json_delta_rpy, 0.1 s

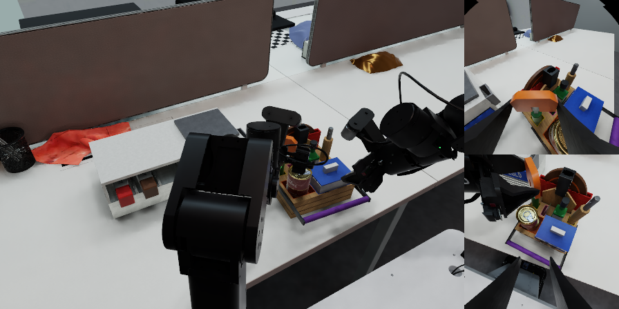R 220 -102 151, 60 22 -77, 35 -94 0, 45. L 371 -26 142, 61 -71 -35, -76 -65 -2, 69. Camera -113 349 631, 68 -35 -65, -45 -89 0

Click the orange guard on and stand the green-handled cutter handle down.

{"left": {"position": {"x": 0.0, "y": 0.0, "z": -1.5}, "grip": 0.32}}
